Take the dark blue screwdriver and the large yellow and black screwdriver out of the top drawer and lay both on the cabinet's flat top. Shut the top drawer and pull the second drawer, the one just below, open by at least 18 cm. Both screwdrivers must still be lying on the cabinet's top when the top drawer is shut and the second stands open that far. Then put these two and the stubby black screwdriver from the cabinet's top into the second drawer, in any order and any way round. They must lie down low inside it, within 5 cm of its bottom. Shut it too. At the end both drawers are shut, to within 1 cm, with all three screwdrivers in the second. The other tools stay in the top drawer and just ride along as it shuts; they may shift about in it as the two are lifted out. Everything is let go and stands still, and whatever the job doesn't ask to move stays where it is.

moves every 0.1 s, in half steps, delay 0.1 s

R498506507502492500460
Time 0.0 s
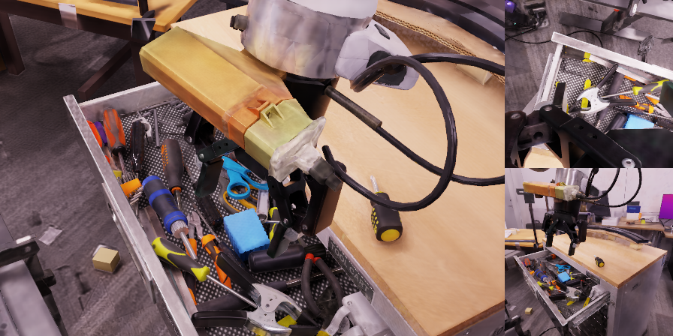C543 R493599338474595484428492569088e403487323

R493514512504484499460
R488526524506470499460
R481536532508460498463
R475544538510452498473
R471546539510448498483
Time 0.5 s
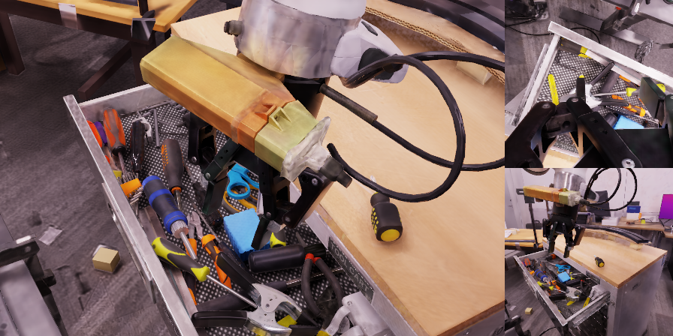C543 R492602342476596484419490558051e403487323

R470546537510446498492
R470544535511446495500
R471542532511444495500
R469540533511444495500
R469538533511444495500
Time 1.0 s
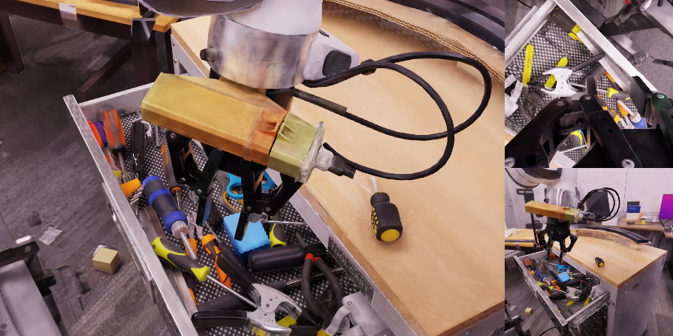C543 R488612351482597483404487525038e403487325

R467536533511444495500
R467536533511444495500
R467536533511444495500
R469536533511444495500
R469536533511444495500
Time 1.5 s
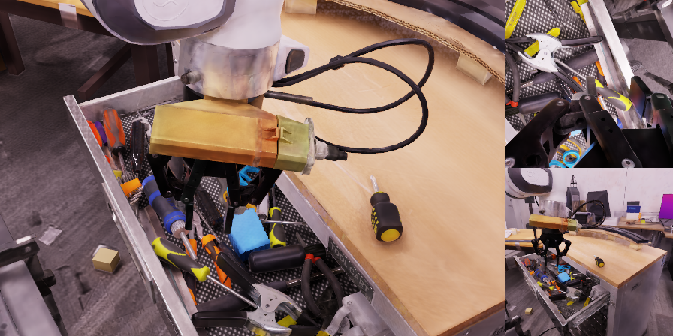C543 R484619357488598485401487494038e403487325

R469538533511444495500
R470540535511446495500
R471542532511446495500
R475544531512446497500
R476548529512446497500
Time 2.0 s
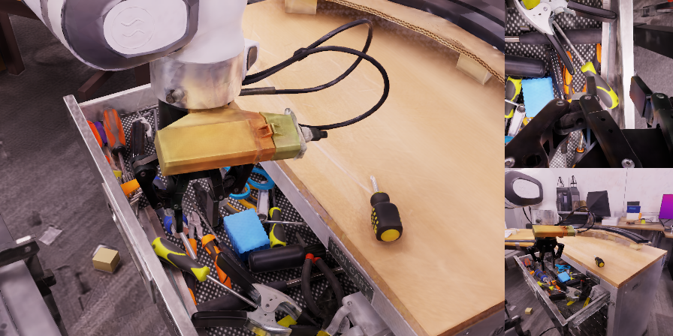C543 R479626365494599489408490461038e403487327

R480550526512446497500
R481554521512446499500
R482552519512450499500
R487542512510462499500
R489536507510470499500
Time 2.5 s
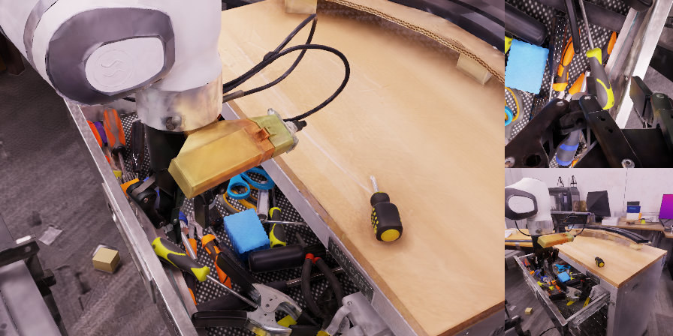C543 R477635369499600493427495432038e407487330

R493530504508474500500
R494526501508476500500
R494524501506478500500
R494520501506484500500
R496518499506484499500
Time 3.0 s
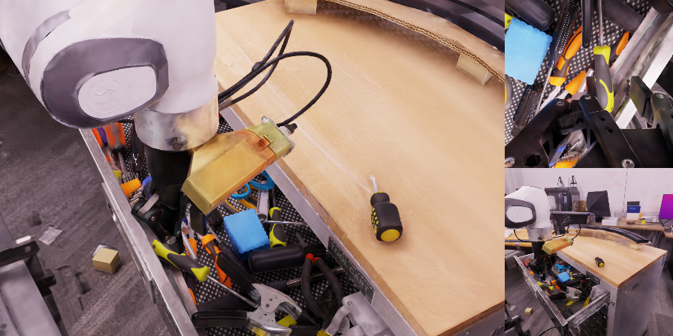C543 R476640370499600497438497421038e410489334

R496518499506484499500
R495518497506484499500
R493514498504490499500
R495508497504494499500
R495504497
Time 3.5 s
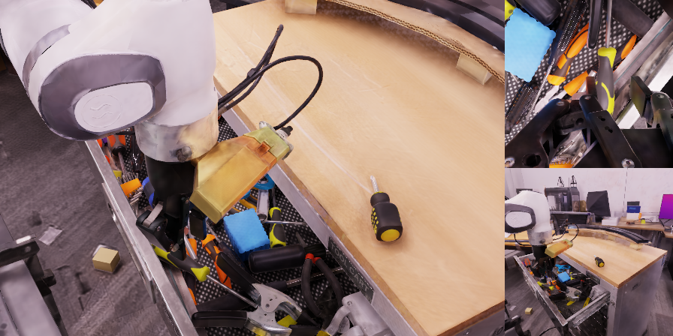C543 R476643370500600498445499416038e413489336

R495500497
R495500497
R493500498
R493500498
R495498497
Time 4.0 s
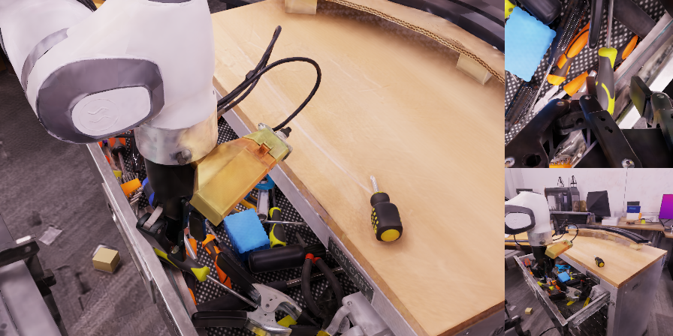C543 R476644370500600499446499416038e413489336

R498496499
R500496500
R500494500
R498494500
R498496500
R498496500
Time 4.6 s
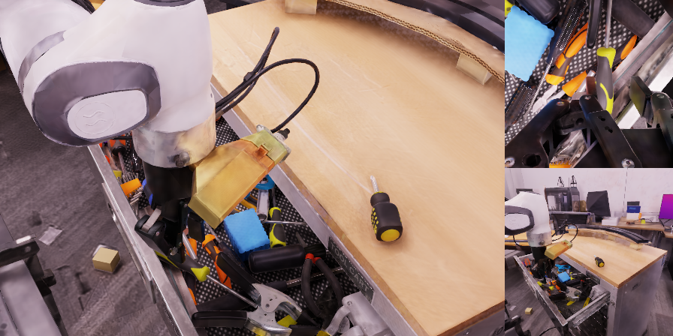C543 R476644370500600500446500416038e413489336

hold
hold
hold
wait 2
R504520499
R510540499499496502500
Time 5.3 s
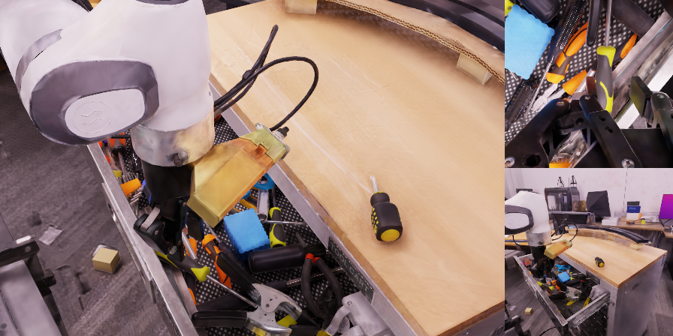C543 R475644370500600500446500416038e413489336

R511552501
R513562501
R514562505
R513560509
R515548509
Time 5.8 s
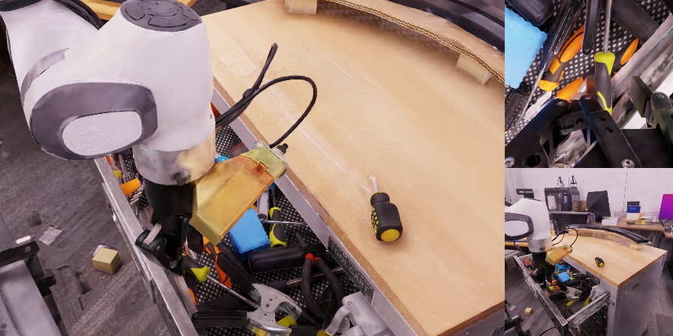C543 R475650369500600500447500415038e417491340

R515538509
R514526507500500500486
R514520507500500500486
R512516505500500500489
R512514505
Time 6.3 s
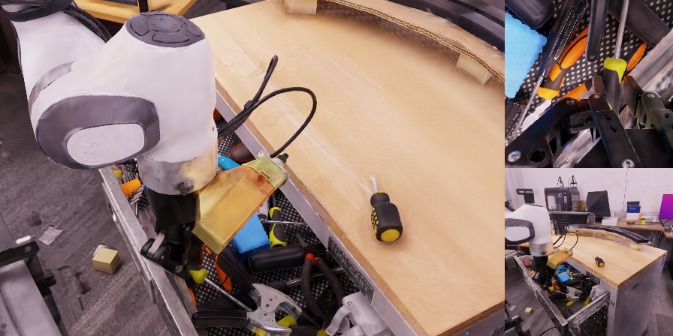C543 R476653370500600500447500415024e420494344

R510514506
R510514506
R509514504
R507512502
R505508503
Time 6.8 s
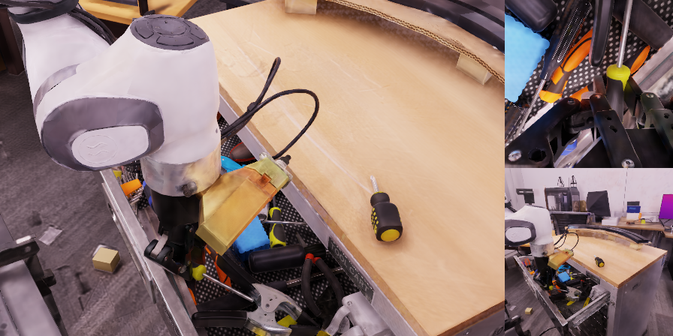C543 R476654370499600500447499415024e422494344

R503502503
hold
R499500502500500498476
R499500502500500498476
R499500502500500500479
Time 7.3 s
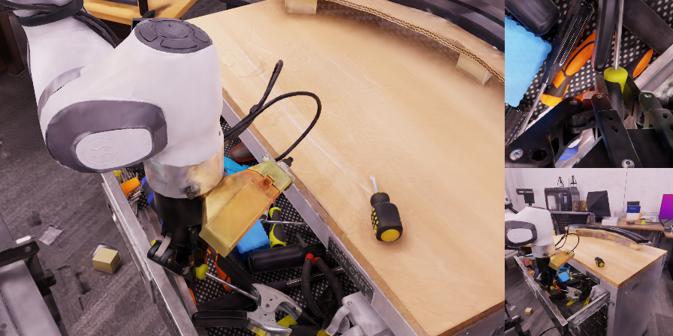C543 R477655370500600500447500415020e423495345

R498500500500500500481
R498500500500500500481
R498500500500500500481
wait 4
R500486502
R505472505
R508448506
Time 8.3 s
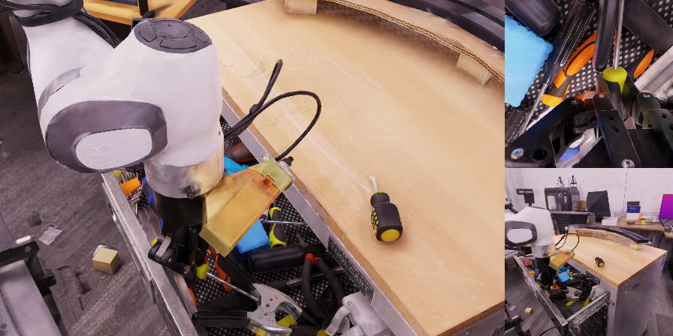C543 R477655370500600500448500415019e422494345

R510426506
R509412502
R505408497
R502426491
R498448490
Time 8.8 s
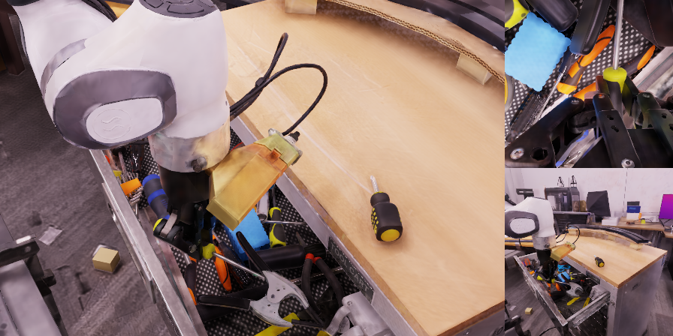C543 R479647373500600500448500414019e417492341

R495466487
R490480484
R489484482
R489486482
R492484486
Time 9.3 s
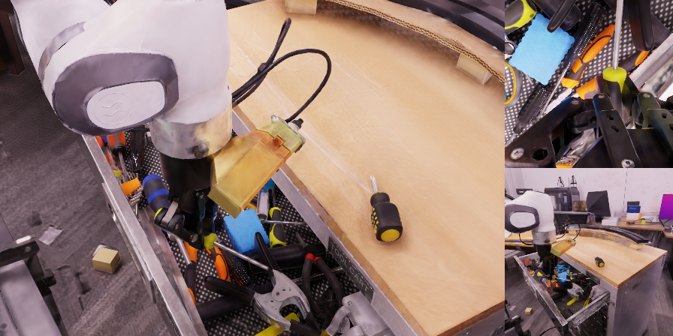C543 R480643373500600500448500414019e414490338

R494486491
R495490497
R496496501
hold
hold
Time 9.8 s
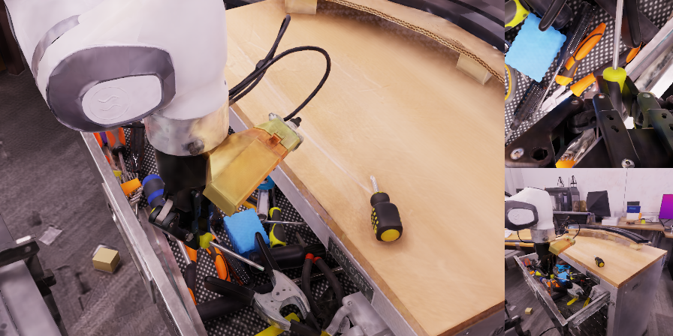C543 R479641371500600500447500415019e412489335

R502504500
R504504499
R504504499
R504504499
R504504499
R504504499
R504504499
R504504499
R504502501
R504502501
R504500501
R505500503
R504500501
R504500501
hold
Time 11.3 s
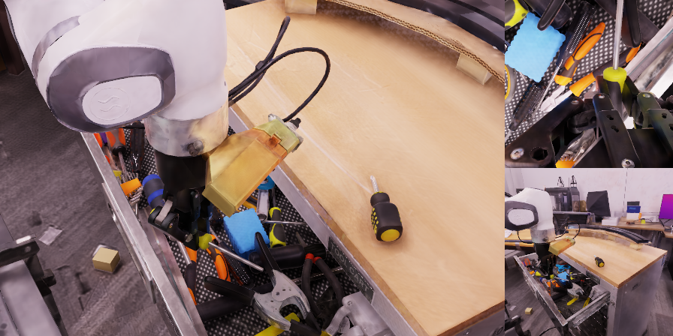C543 R479641371500600500447500415019e412489335

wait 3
R503478505500504500490
R507454513500510500490
R515414525500520500490
R517380535500526502490
R531368558502532501490
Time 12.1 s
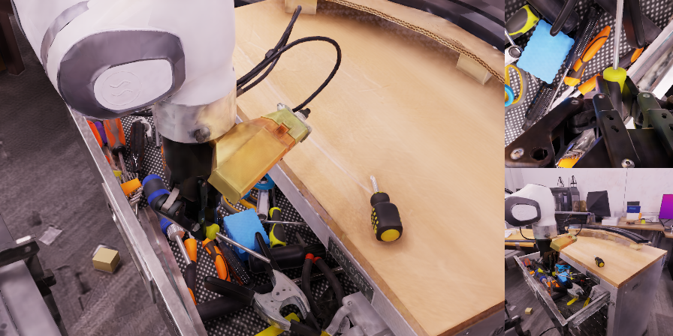C543 R483635374500600499441499419019e410489334

R544372575502536500490
R548408583500534502490
R550444582499530502490
R550474580497526505490
R532496562497518505490
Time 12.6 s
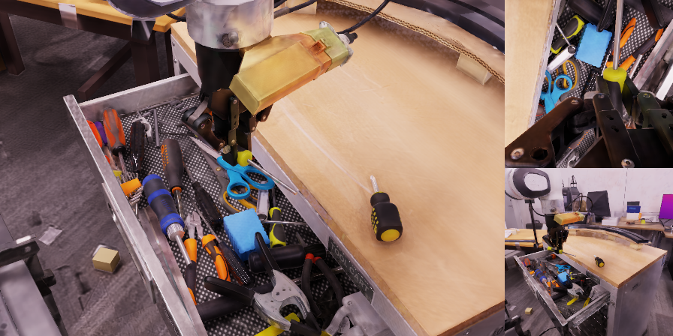C543 R493617385503600501428503431019e407488331

R535506565498518507490
R539508572498520507490
R546504583500522508490
R533502572502516508490
R536504575502518508490
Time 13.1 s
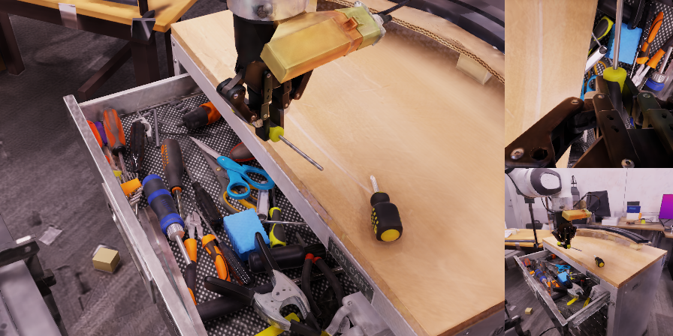C543 R503616395503600500421502439019e414491339

R538506577500520508490
R545504586500522508490
R532506574502516508490
R528526569502514508490
R522542560502512508490
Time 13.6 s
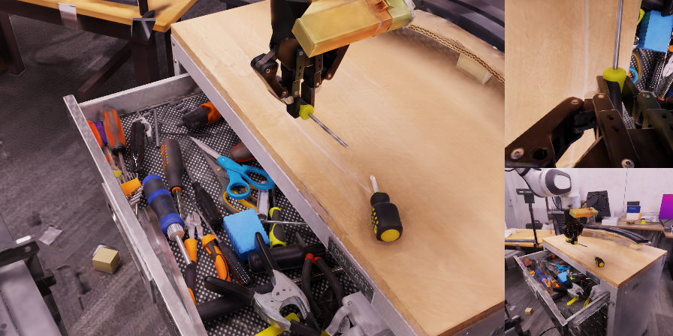C543 R513616406503600500415502448019e423496348

R518548555502512508490
R508538546502510508490
R499538537501508506490
R491536531501504506490
R486536526503504505490
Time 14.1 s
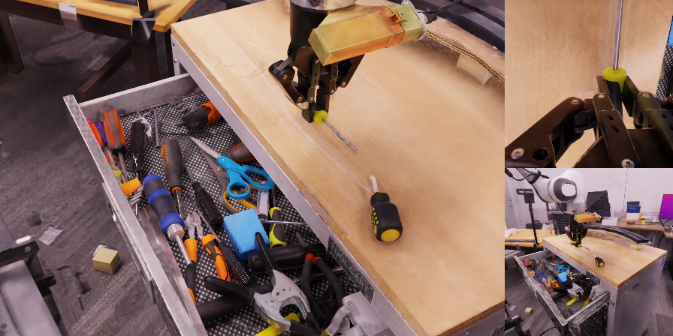C543 R517623410502600498412501452019e428501354

R486530526503504505490
R486526524505504503490
R488524526505502503490
R488522524505502503490
R486520524505502503490
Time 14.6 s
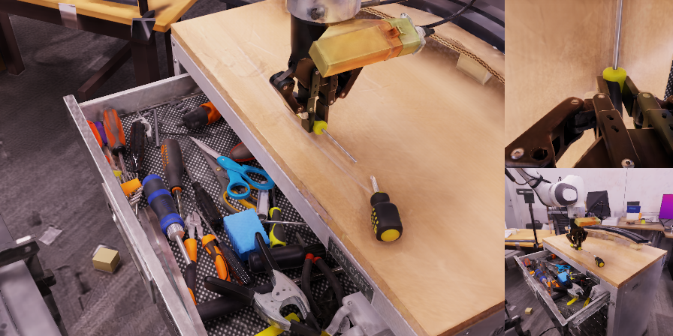C543 R517627410501600497412500452019e430502355

R486516524505502503530
R486512524507502502530
R486508524507502502530
R485508522505502503521
R485508520505502505512
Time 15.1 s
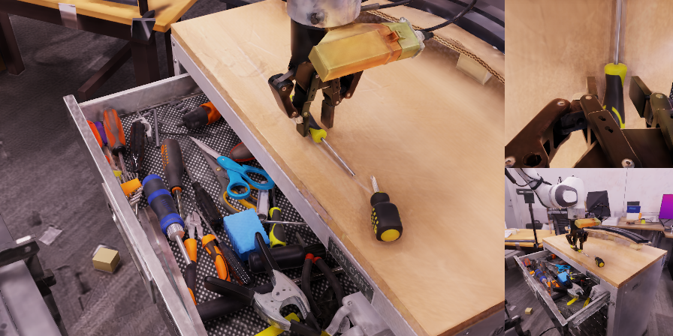C543 R518628411502600498412500452042e430503356

R485508520505502505500
R486508518
R492506510
R497504505
hold
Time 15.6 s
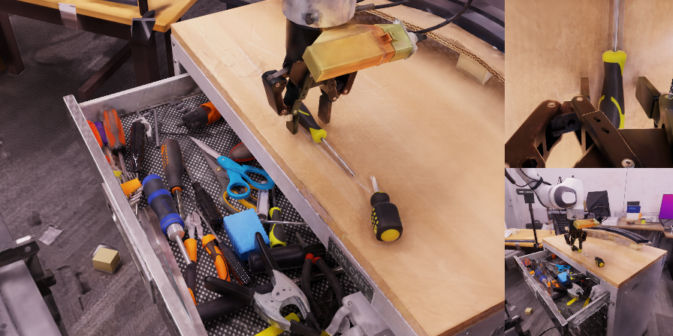C543 R516629413500600500412500453049e430503356

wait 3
R497500495
R490500492
R490500492
R490500492
R490500492
R490500492
R490498494
R492496494
R495494495
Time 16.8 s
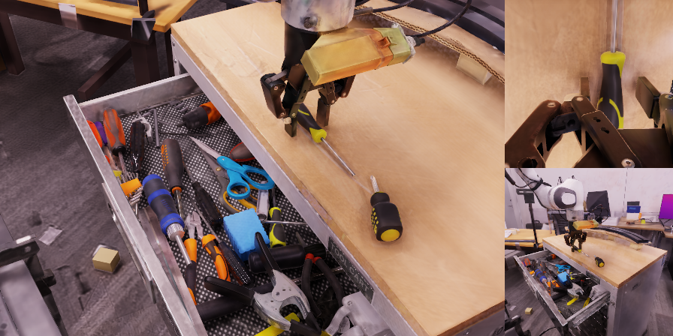C543 R515630413499600500412499453049e431503356

R495492497
R498492499
R498496500
hold
hold
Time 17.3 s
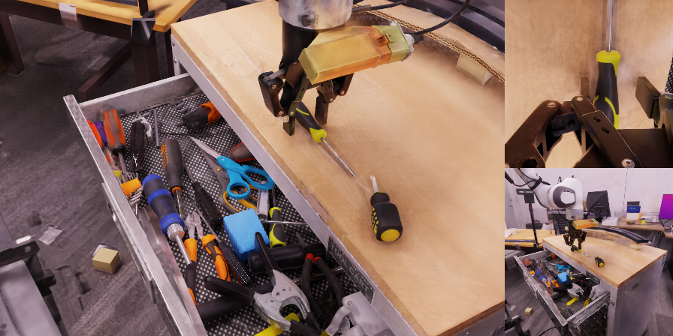C543 R514629413500600500412500453049e429502355

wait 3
R500478498
R498456499499502502500
R470432487495504505500
R441414478492504510500
R418434470492504510500
R402462463492506508500
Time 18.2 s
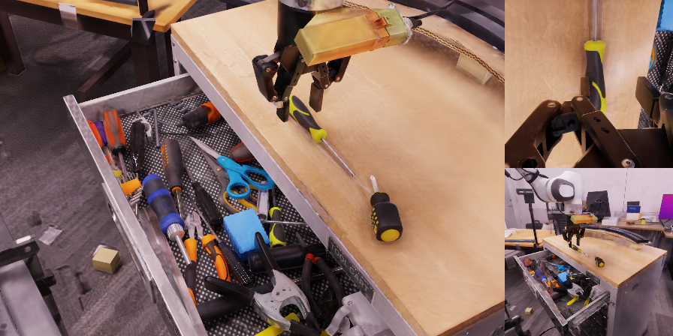C543 R509619412496600500412497453049e425498352

R394490459492506508500
R392508456489506507500
R395512455489506507500
R398508458491506504500
R432502468494506500500
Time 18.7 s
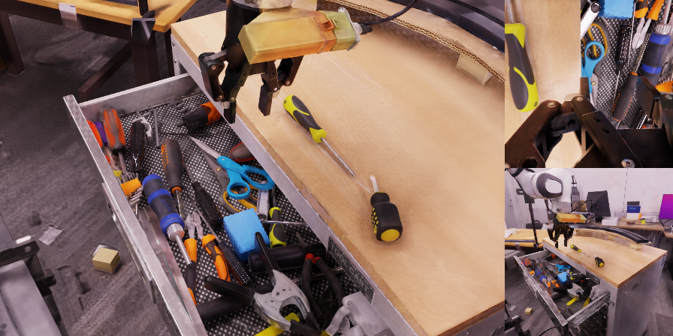C543 R492620407490599498412490454049e418493346

R435504471494506500500
R434510469494506500500
R426518468494506500500
R428536471494506501500
R435550473494506501500
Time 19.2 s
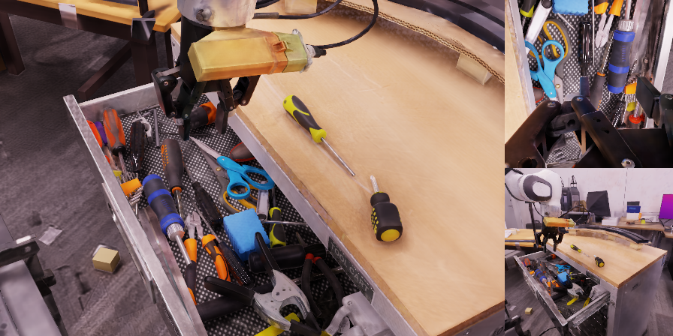C543 R478624401486599495412485455049e413491342

R443562478494506501500
R459568486496508501500
R474568494497508503500
R488562501497508503500
R498556507497506503500
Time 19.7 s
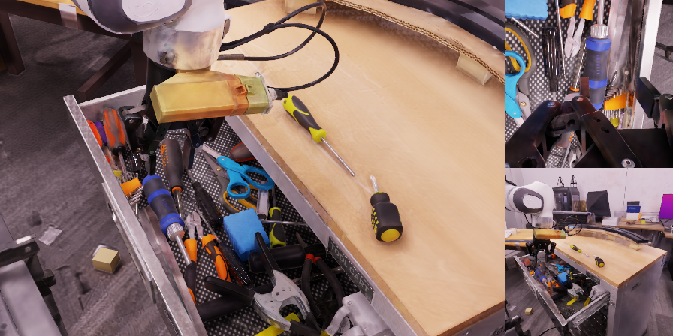C543 R467636396483598492412481457049e413491343

R502548510498506500500
R505532511
R505526513
R505522513500504500500
R503522512
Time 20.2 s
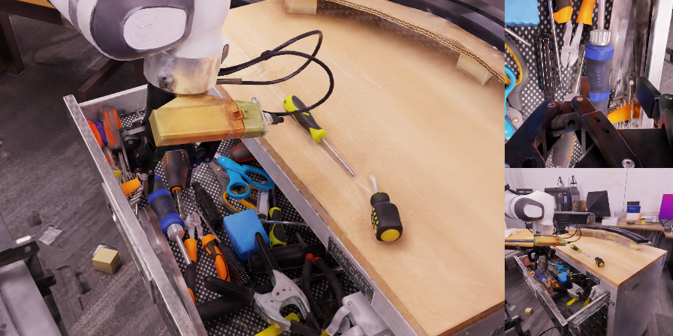C543 R466642395482598491411480458049e416493347

R503524512
R505524511499504502500
R504526509
R507520511
R510514514
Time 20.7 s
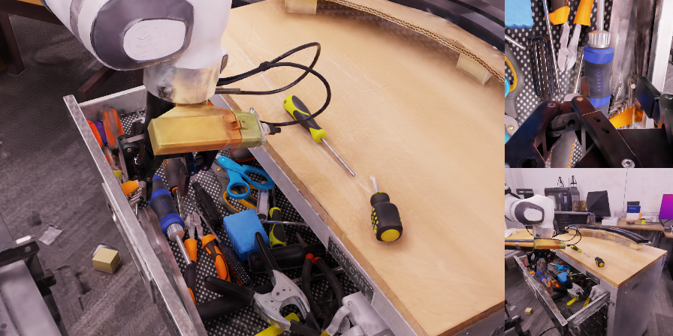C543 R465645395481598491411479459049e417494349

R510508514
R512504515
R512504515
R512504515
R510504514
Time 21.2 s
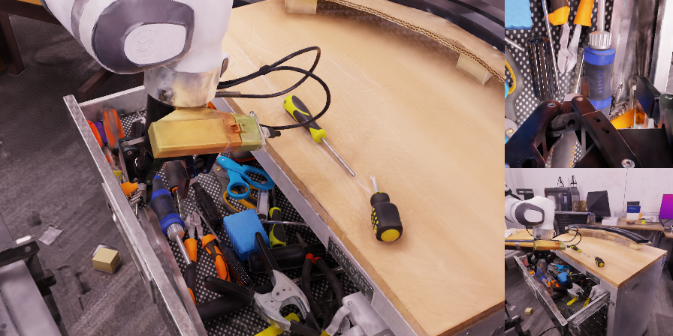C543 R465646395481598491411479459049e418495350

R506504509
R503504505
hold
hold
hold
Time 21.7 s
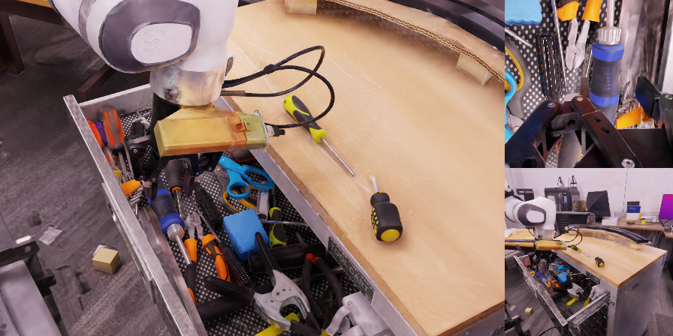C543 R467647397481598491411479460049e419495351

R499498496
R499498496
R499498496
R499498496
R499498496
R499498496
R499498496
R499498496
R498498499
R498498499
R498498499
R498498499
R498498499
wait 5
R498514499
R498532499
R496542499
R499552502
R499554504
R500554506
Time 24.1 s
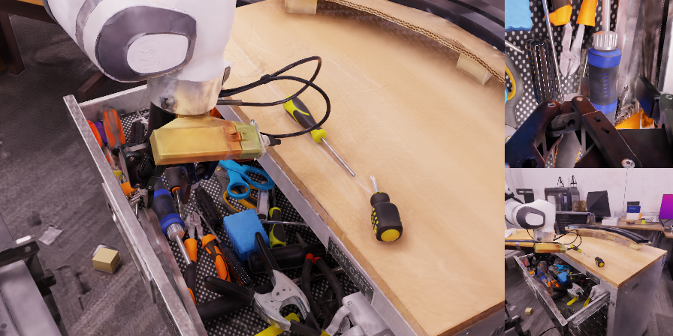C543 R465651395480598491411478461049e420497352

R502546508
R502536508
R502526510504496499487
R503520512504496499488
R503516512504496499490
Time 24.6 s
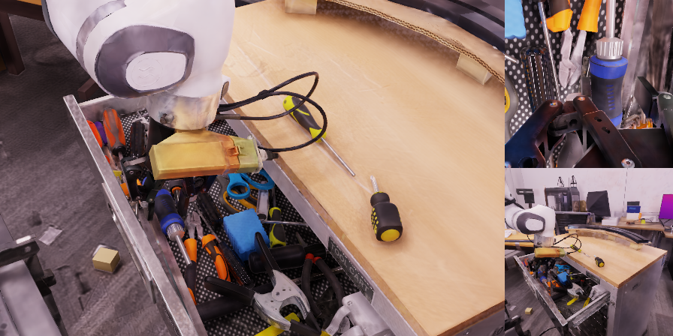C543 R465655395480598490410478461042e422498355

R502516510
R502516510
R502516508
R503512505
R505508503
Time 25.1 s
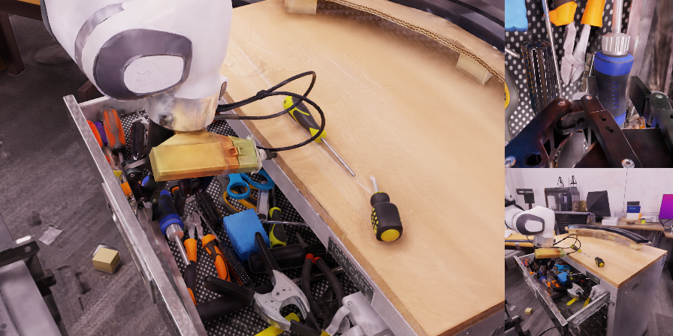C543 R465656396481598491411479460037e423499356

R505506503
R505506503
R505506503500500500464
R505506503500500500464
R504506501498500500467
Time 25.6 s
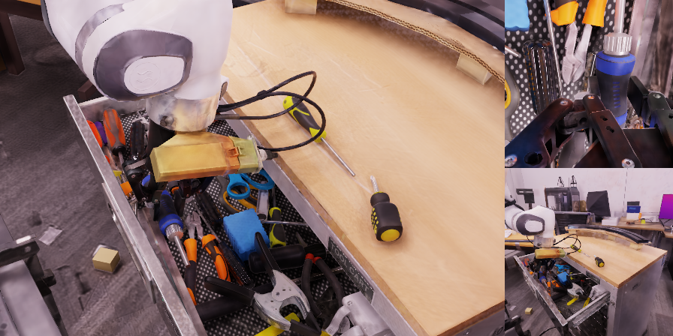C543 R465656396481598492411480459032e423499356

R502506501498500500469
R502506501498500500469
R502506501498500500469
R502506501
R502506501
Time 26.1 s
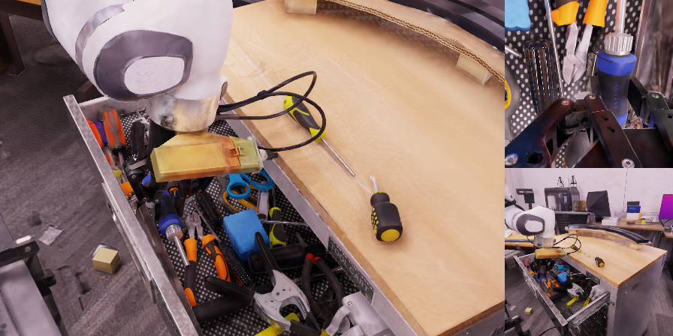C543 R465656396481598492411480459032e423499355

R502506501
R502506501
R505492503
R509480504
R516456506
R521432509
R525418508
R524410504
R517426494
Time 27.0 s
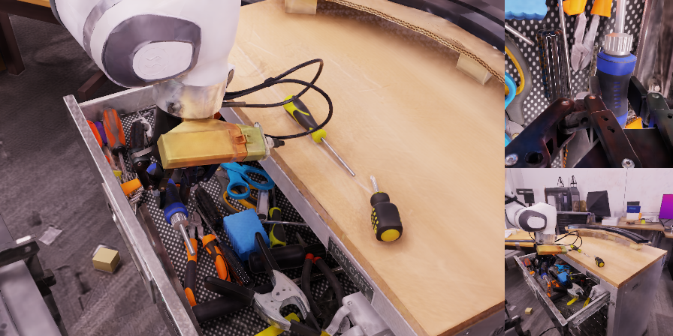C543 R467651399481598493411479459032e422498354

R509446487
R504464483
R501474481494502500490
R501478481494502500490
R501478481494502500490
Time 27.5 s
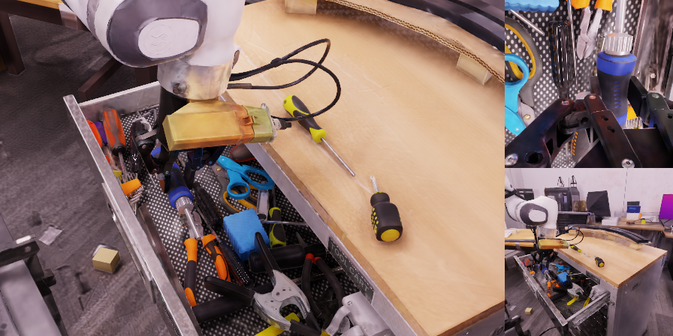C543 R469646400481598493411480458032e420496351

R500478485
R500480492
R497488497
R496496499
R496502499
